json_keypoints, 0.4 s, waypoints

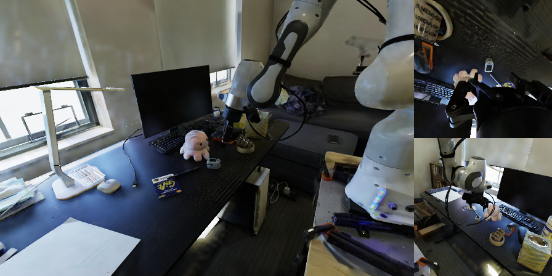R 519 -33 125, 27 14 -95, -44 90 1, 88. Camera 163 628 507, 50 -75 -43, -85 -53 -5
{"arm": {"points": [486.7, -49.6, 239.2, 542.8, -81.2, 124.5, 494.9, 15.6, 125.1]}}

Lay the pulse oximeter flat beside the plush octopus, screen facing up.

{"arm": {"points": [488.5, -49.9, 238.9, 544.8, -81.2, 124.1, 496.9, 15.5, 125.0]}}
